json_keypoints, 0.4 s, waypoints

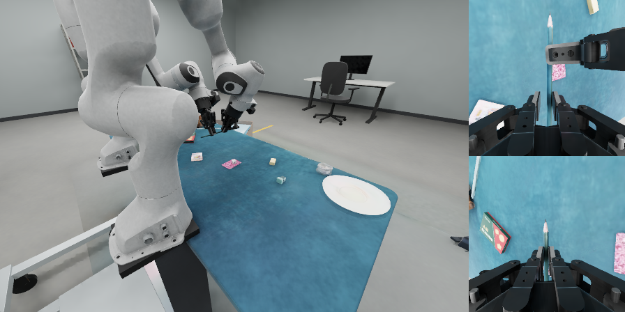R 395 18 146, -11 53 -84, 3 -84 -54, 7. L 334 37 139, 1 -53 -85, 2 -85 53, 17. Camera -63 -669 450, 53 70 -49, 80 -60 0
{"right": {"points": [407.8, -45.5, 246.5, 394.6, 29.3, 152.7, 395.3, 6.8, 138.4]}, "left": {"points": [332.7, 100.6, 241.2, 334.4, 21.6, 149.0, 333.6, 52.9, 129.6]}}

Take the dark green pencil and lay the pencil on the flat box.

{"right": {"points": [408.0, -45.1, 246.3, 395.0, 26.6, 150.4, 395.6, 9.5, 139.7]}, "left": {"points": [332.6, 100.9, 241.6, 334.3, 28.8, 145.2, 333.9, 45.8, 134.6]}}
